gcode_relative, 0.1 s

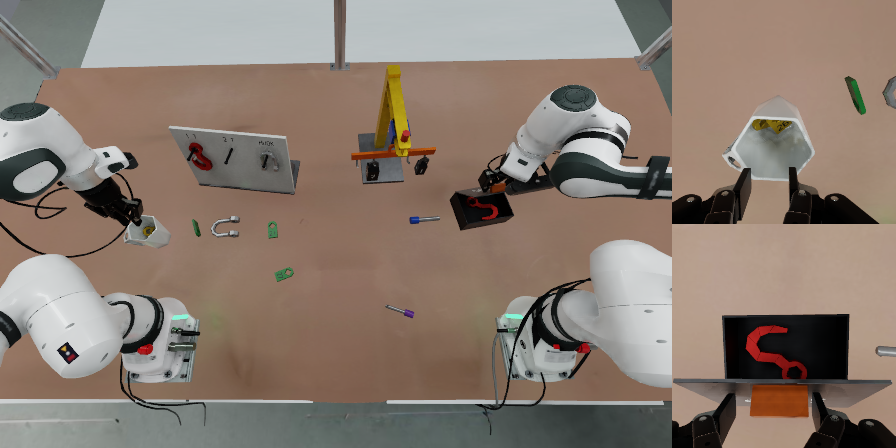R 366 -440 131, -1 -4 -100, -18 98 -4, 68. L 258 590 153, -22 1 -98, -5 -100 0, 35. Camera -53 19 935, 36 1 -93, -1 -100 -1

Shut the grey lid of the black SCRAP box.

T1 G91 G1 X-5.1 Y-1.0 Z-6.1 A-0.1 B-0.1 C-0.1 S67.9
T2 G91 G1 X0.0 Y0.0 Z0.0 A0.0 B0.0 C0.0 S35.6
